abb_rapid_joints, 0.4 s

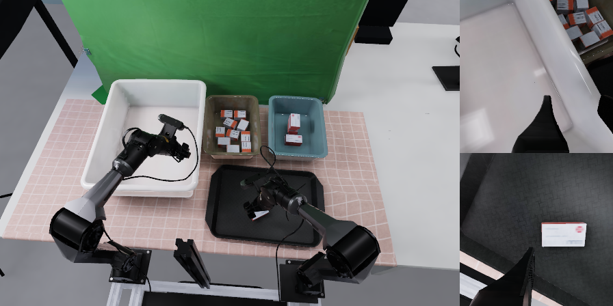R joints 38 80 -46 -2 51 9, 202 -142 89, 12 7 -99, 51 -86 0, 90. L joints -23 83 -72 -1 52 1, 346 154 214, 47 -21 -86, -39 -92 1, 54. Camera -142 -46 1029, 51 3 -86, 6 -100 1
T_ROB_R: MoveAbsJ [38.3,79.8,-45.8,-1.9,50.9,9.2], vmax, fine, tool0;
T_ROB_R: g_MoveTo 89.6;
T_ROB_L: MoveAbsJ [-23.3,83.2,-71.9,-0.7,51.6,1.0], vmax, fine, tool0;
T_ROB_L: g_MoveTo 54.5;

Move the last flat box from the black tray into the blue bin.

T_ROB_R: MoveAbsJ [38.1,88.9,-39.8,-2.4,36.6,9.7], vmax, fine, tool0;
T_ROB_R: g_MoveTo 90.1;
T_ROB_L: g_MoveTo 55.0;
